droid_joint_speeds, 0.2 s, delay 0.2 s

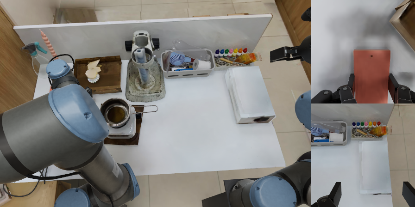R joints -72 -54 -113 -78 83 16, 369 -363 401, 45 1 -89, -1 -100 -2, 87. L joints -65 -100 -131 -40 -270 -25, 433 361 11, -1 0 -100, 76 -65 -1, 49. Camera -31 48 954, 44 -2 -90, -6 -100 -1

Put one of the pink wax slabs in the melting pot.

[0.00, 0.00, 0.00, 0.00, 0.00, 0.00, 0.00, -0.07, 0.30, 0.37, -1.01, -0.06, 0.19, 0.62]
